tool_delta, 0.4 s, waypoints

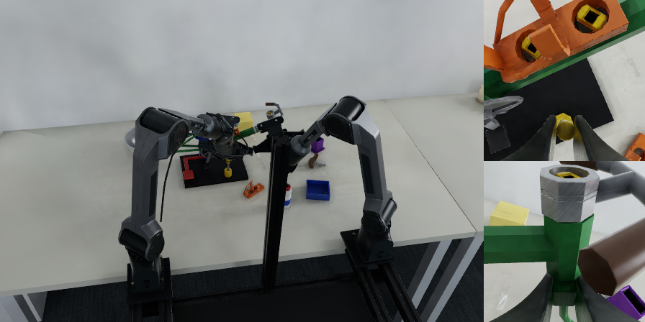R 126 867 1125, -1 31 95, 94 -32 12, 16. L -29 900 1051, 9 86 51, 98 1 -18, 12. Camera 1000, 1 66 75, 100 -2 0

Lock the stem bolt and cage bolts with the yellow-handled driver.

R500500500500500500484 L496498512501498499488
